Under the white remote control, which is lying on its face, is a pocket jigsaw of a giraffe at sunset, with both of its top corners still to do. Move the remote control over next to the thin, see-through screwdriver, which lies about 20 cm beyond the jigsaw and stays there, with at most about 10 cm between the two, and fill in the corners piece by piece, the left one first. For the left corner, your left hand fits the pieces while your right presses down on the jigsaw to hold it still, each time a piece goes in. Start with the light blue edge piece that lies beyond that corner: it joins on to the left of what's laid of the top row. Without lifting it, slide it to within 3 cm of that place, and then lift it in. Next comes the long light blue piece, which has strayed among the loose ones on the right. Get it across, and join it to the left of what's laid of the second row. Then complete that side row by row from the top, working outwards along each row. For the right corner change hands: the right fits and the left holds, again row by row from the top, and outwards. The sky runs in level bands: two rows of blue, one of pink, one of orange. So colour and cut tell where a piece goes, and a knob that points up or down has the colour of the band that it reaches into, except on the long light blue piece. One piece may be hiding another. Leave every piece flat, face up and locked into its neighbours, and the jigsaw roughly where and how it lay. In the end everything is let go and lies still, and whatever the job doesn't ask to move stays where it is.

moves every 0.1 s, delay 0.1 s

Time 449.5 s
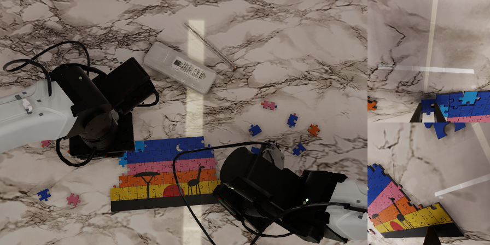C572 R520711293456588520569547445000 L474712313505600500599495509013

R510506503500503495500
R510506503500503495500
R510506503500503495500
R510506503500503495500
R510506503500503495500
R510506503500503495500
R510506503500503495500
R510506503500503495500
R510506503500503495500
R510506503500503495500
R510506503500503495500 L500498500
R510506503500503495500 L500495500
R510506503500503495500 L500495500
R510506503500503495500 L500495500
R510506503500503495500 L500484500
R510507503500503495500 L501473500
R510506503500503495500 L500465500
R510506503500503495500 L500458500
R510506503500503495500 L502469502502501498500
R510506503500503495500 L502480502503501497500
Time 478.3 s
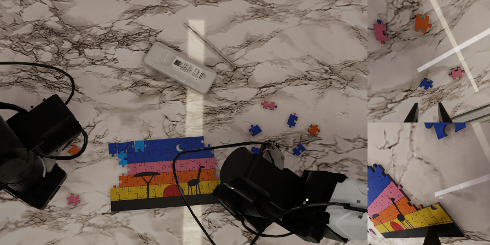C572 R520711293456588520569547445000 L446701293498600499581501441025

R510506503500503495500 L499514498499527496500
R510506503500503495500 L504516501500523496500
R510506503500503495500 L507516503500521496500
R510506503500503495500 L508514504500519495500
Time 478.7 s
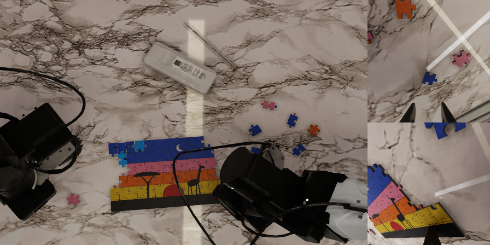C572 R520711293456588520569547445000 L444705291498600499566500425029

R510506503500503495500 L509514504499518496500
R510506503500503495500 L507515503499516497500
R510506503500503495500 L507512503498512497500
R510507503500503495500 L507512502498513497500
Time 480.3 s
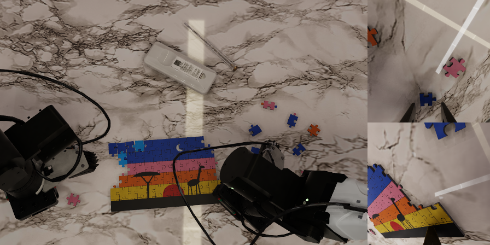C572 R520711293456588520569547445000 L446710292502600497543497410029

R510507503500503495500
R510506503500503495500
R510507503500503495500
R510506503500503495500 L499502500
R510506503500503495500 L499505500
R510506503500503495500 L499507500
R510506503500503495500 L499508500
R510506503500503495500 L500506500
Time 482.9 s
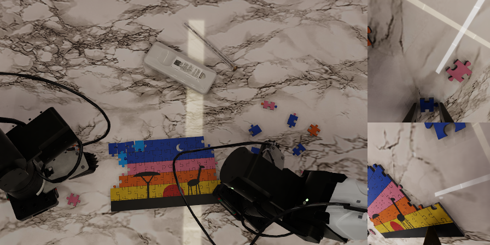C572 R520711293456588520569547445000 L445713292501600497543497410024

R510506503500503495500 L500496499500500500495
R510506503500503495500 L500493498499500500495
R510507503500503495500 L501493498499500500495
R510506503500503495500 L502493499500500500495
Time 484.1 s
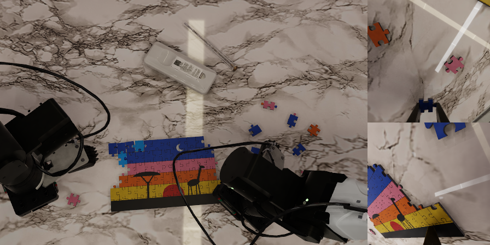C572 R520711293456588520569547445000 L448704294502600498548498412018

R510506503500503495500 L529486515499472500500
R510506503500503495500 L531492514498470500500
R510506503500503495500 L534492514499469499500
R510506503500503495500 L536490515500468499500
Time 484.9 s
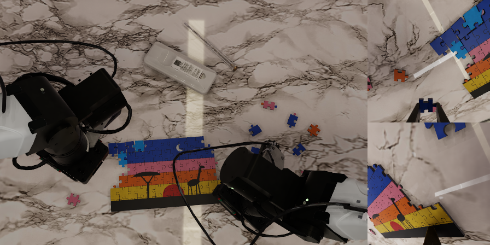C572 R520711293456588520569547445000 L466703304502600498587497451018

R510506503500503495500 L532491511500467499500
R510506503500503495500 L527491507500468499500
R510506503500503495500 L518498502500469500500
R510506503500503495500 L512504501501472500500
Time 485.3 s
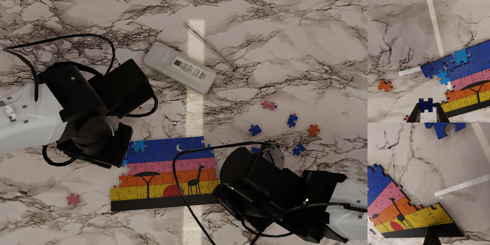C572 R520711293456588520569547445000 L473703308503600498598497478018

R510506503500503495500 L508507499501476500500
R510506503500503495500 L508508501502480499500
R510506503500503495500 L506509501502485499500
R510507503500503495500 L505510500501488499500
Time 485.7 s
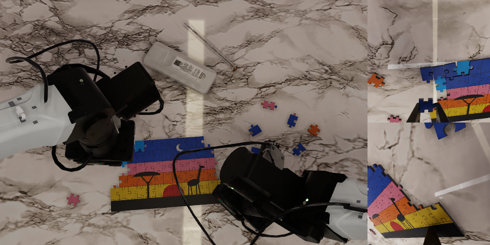C572 R520711293456588520569547445000 L474706308503600499600497498018

R510506503500503495500 L504510500501490500500
R510506503500503495500 L504507500501492500500
R510506503500503495500 L503507500501495500500
R510506503500503495500 L502507500501497500500
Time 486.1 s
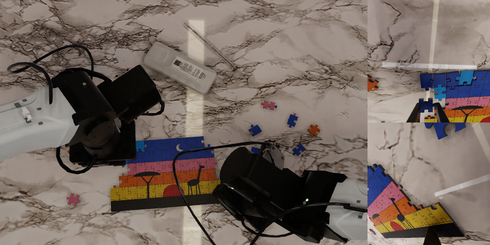C572 R520711293456588520569547445000 L475708308503600499600497506018

R510507503500503495500 L502506500
R510506503500503495500 L502504500
R510506503500503495500 L502501500
R510506503500503495500
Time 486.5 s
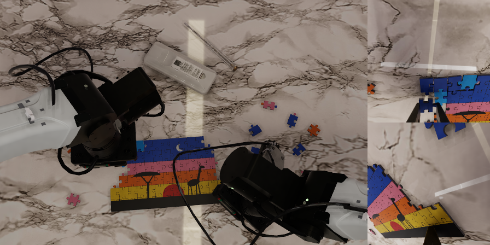C572 R520711293456588520569547445000 L475710309503600499600497507018

R510507503500503495500
R510506503500503495500
R510506503500503495500
R510506503500503495500
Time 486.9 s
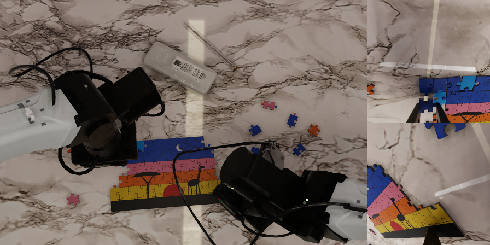C572 R520711293456588520569547445000 L475710309503600499600497508018

R510506503500503495500
R510506503500503495500
R510506503500503495500
R510506503500503495500
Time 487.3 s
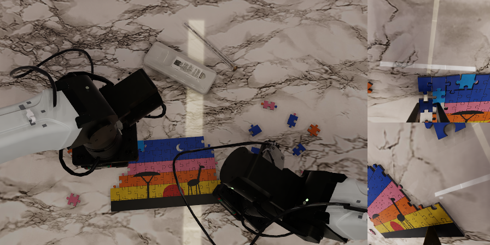C572 R520711293456588520569547445000 L475710308503600499600497508018

R510507503500503495500
R510506503500503495500
R510506503500503495500 L500501500
R510506503500503495500 L501503500
R510506503500503495500 L501504500
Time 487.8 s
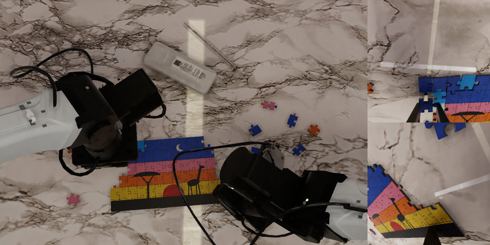C572 R520711293456588520569547445000 L475710308503600499600497508018

R510506503500503495500 L502505500
R510506503500503495500 L501506500
R510506503500503495500 L501506500
R510506503500503495500 L500505500
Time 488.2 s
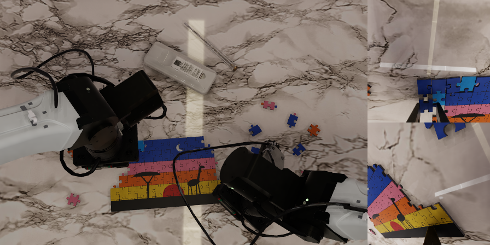C572 R520711293456588520569547445000 L475711308503600500600497508018

R510506503500503495500 L501504500
R510507503500503495500 L501503500
R510506503500503495500 L500503500
R510506503500503495500 L500502500
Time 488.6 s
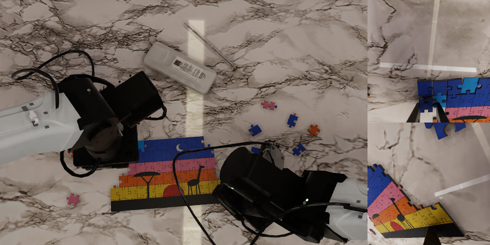C572 R520711293456588520569547445000 L475712308503600500600497508018

R510506503500503495500
R510507503500503495500
R510506503500503495500
R510506503500503495500
R510506503500503495500
R510506503500503495500
R510507503500503495500
R510506503500503495500
R510506503500503495500
R510506503500503495500
R510506503500503495500 L500500499
R510506503500503495500 L499500498
R510506503500503495500 L499500497
R510506503500503495500 L499500497
R510506503500503495500 L499500497
R510507503500503495500 L499500498
R510506503500503495500 L499500498
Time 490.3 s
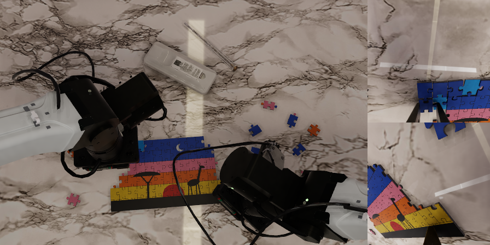C572 R520711293456588520569547445000 L475712308503600500600497508018

R510506503500503495500 L499500498
R510506503500503495500 L499499498
R510506503500503495500 L499499498
R510506503500503495500 L499499498
R510506503500503495500 L499499498
R510506503500503495500 L499499498
R510506503500503495500 L499499498
R510506503500503495500 L499499498
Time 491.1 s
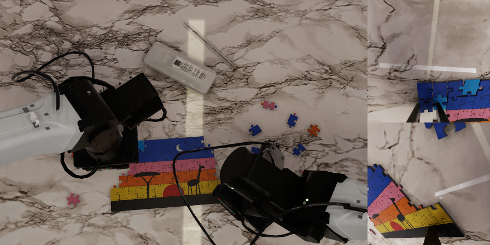C572 R520711293456588520569547445000 L475712308503600500600497508018

R510506503500503495500 L499499498
R510506503500503495500 L499500498
R510506503500503495500 L499499498
R510506503500503495500
R510506503500503495500
R510506503500503495500
R510506503500503495500 L500500500
R510506503500503495500 L500500502
R510506503500503495500 L500498502500500500514
R510506503500503495500 L500496502500500500509
R510506503500503495500 L501496502500500500506
R510506503500503495500 L505496503
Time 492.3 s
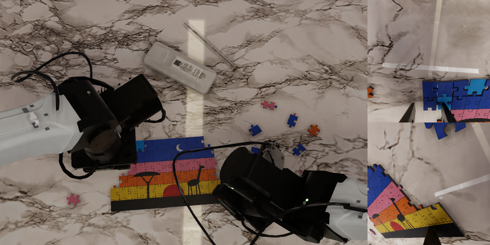C572 R520711293456588520569547445000 L474712308501600500600499508028

R510506503500503495500 L504485503
R510506503500503495500 L504474503
R510506503500503495500 L504465503
R510506503500503495500 L507458506502500496500
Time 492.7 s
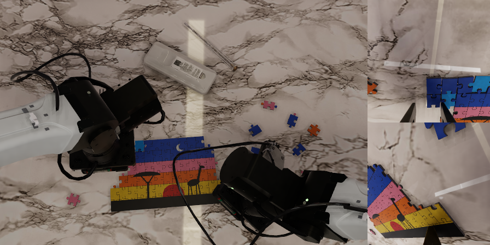C572 R520711293456588520569547445000 L472711306497600497600503507028

R510506503500503495500 L511460510503500494500
R510507503500503495500 L510466509503500494500
R510506503500503495500 L510479510503500495500
R510506503500503495500 L511489510503499495500
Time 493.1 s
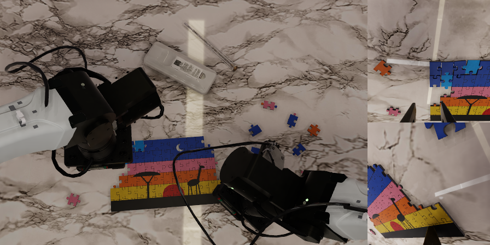C572 R520711293456588520569547445000 L472704306498600497600502507028

R510506503500503495500 L513492512504500494500
R510506503500503495500 L513495512504500494500
R510506503500503495500 L513498512504500494500
R510506503500503495500 L513501512504500494500
R510506503500503495500 L513501512504500494500
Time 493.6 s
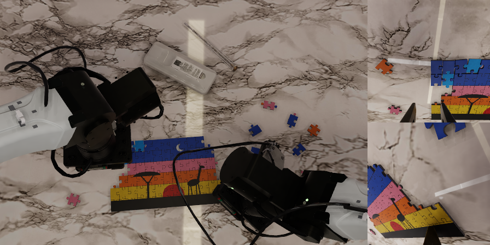C572 R520711293456588520569547445000 L472704306498600498600502507028

R510507503500503495500 L512501511503499495500
R510507503500503495500 L511499511503500495500
R510506503500503495500 L511499510503500495500
R510506503500503495500 L511499510503500496500
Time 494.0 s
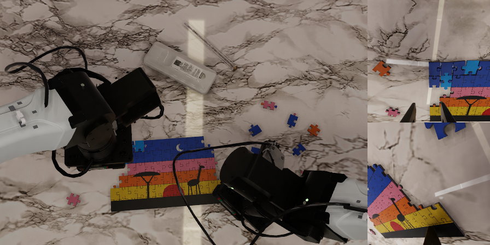C572 R520711293456588520569547445000 L473705306499600498600501507028

R510506503500503495500 L511499510503500496500
R510506503500503495500 L509499509502500496500
R510506503500503495500 L508499508502500497500
R510506503500503495500 L506499506
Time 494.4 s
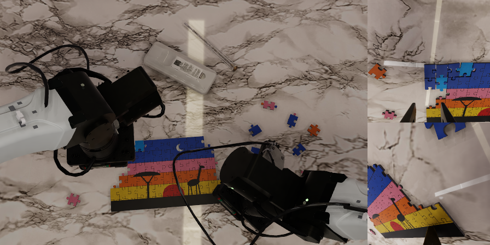C572 R520711293456588520569547445000 L474705307502600500600498507028

R510506503500503495500 L504499505
R510506503500503495500 L502499504
R510506503500503495500 L502498503
R510506503500503495500 L501498502
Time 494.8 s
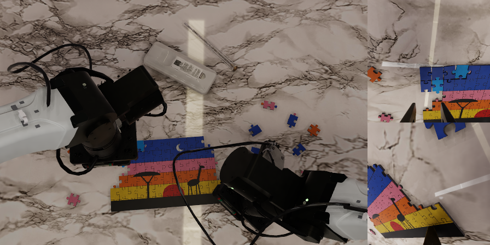C572 R520711293456588520569547445000 L475705308503600500600497507028

R510506503500503495500 L501498501
R510506503500503495500
R510506503500503495500
R510507503500503495500
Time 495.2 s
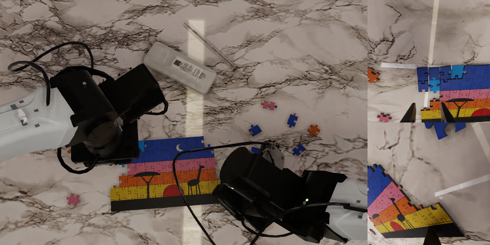C572 R520711293456588520569547445000 L476704308503600501600497507028

R510506503500503495500 L498501499
R510506503500503495500 L498501499
R510506503500503495500 L498501499
R510506503500503495500 L498501499
R510506503500503495500
R510506503500503495500
R510506503500503495500 L498501499501523501500
R510506503500503495500 L499501499502546501500
R510506503500503495500 L499501499503567502495
R510506503500503495500 L498501499503578502495
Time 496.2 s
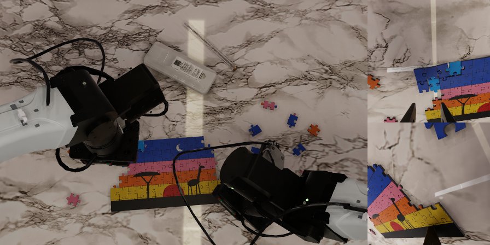C572 R520711293456588520569547445000 L476704308503600501597497478026

R510506503500503495500 L498494498502565502495
R510506503500503495500 L498487496502549502495
R510506503500503495500 L499487494501537501495
R510506503500503495500 L499489493501533501495
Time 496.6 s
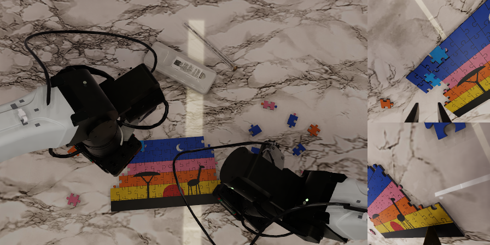C572 R520711293456588520569547445000 L475703307502600500572499431019

R510506503500503495500 L499492492501532500495
R510506503500503495500 L501492491501532500495
R510506503500503495500 L503499491501531500495
R510507503500503495500 L504504491501528500495
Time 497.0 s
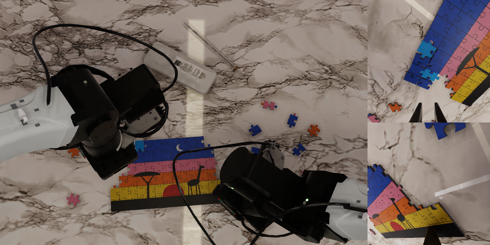C572 R520711293456588520569547445000 L475703306501600500550499413012

R510506503500503495500 L504508493501524500495
R510506503500503495500 L503512494501521500500
R510506503500503495500 L502515495501519500500
R510506503500503495500 L500517495501518501500
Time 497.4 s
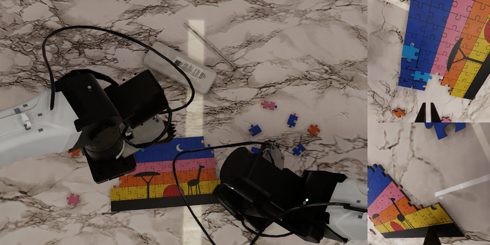C572 R520711293456588520569547445000 L476704305501600500531499405005

R510506503500503495500 L500517495501517501500
R510506503500503495500 L500513496501513501500
R510506503500503495500 L500513496501513501500
R510506503500503495500 L499514496501514501500
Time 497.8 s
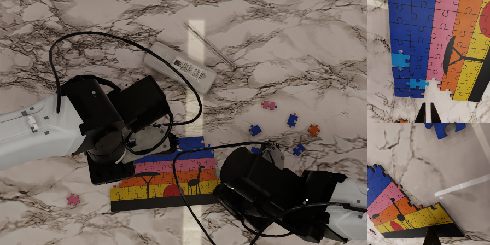C572 R520711293456588520569547445000 L476707304501600500518500402005

R510506503500503495500 L498513496501512501500
R510506503500503495500 L497511495500508501500
R510506503500503495500 L498508496500505501500
R510506503500503495500 L498507496500503501500
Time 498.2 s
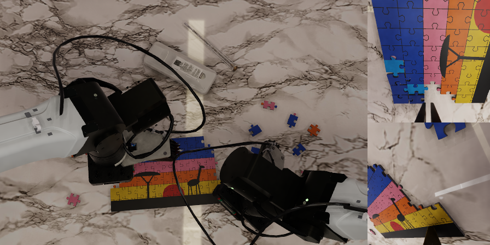C572 R520711293456588520569547445000 L476709304501600500510500400005

R510507503500503495500 L498506496
R510506503500503495500 L498506496
R510506503500503495500 L498505497
R510506503500503495500 L498504498
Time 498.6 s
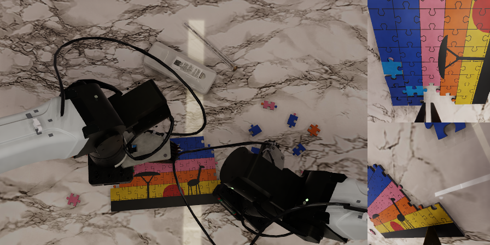C572 R520711293456588520569547445000 L476710304501600500508500400005

R510506503500503495500 L499502499
R510506503500503495500
R510506503500503495500
R510506503500503495500
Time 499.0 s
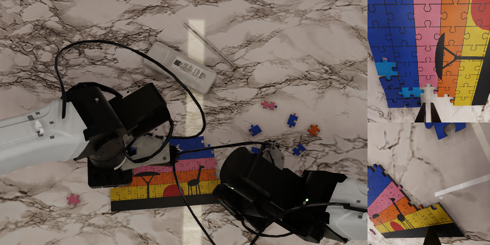C572 R520711293456588520569547445000 L476710303500600499508499400005

R510506503500503495500
R510506503500503495500
R510506503500503495500
R510506503500503495500
R510506503500503495500 L499501501
R510506503500503495500 L499503501
R510506503500503495500 L499504501
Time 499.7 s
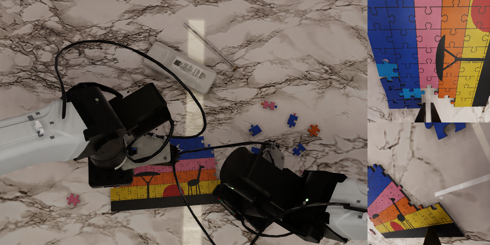C572 R520711293456588520569547445000 L476711303501600500508500400005

R510506503500503495500 L499505501
R510506503500503495500 L499505501
R510506503500503495500 L499505501
R510506503500503495500 L500504502
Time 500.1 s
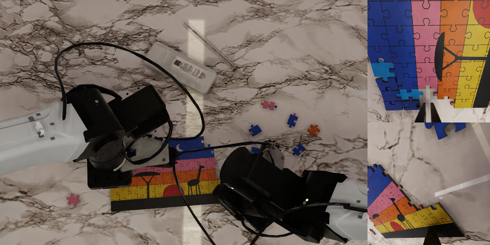C572 R520711293456588520569547445000 L475712303500600499508499400005

R510506503500503495500 L500503502
R510507503500503495500 L500502502
R510506503500503495500 L500501502
R510506503500503495500
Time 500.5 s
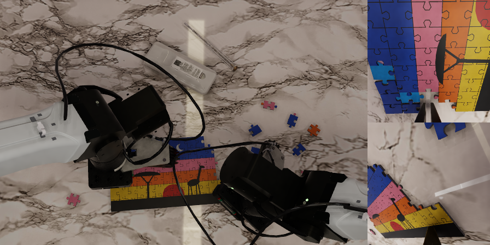C572 R520711293456588520569547445000 L476712303501600500508500400005

R510506503500503495500
R510506503500503495500
R510506503500503495500
R510506503500503495500
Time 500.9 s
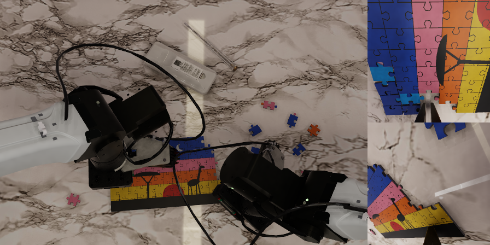C572 R520711293456588520569547445000 L476713303501600500507500400005

R510506503500503495500
R510506503500503495500
R510506503500503495500
R510506503500503495500
R510506503500503495500
R510506503500503495500
R510506503500503495500
R510506503500503495500
R510507503500503495500
R510506503500503495500
R510506503500503495500
R510506503500503495500 L501500500501500500508
R510506503500503495500 L501500500501500500508
R510506503500503495500 L500500500500500500506
R510506503500503495500
R510506503500503495500
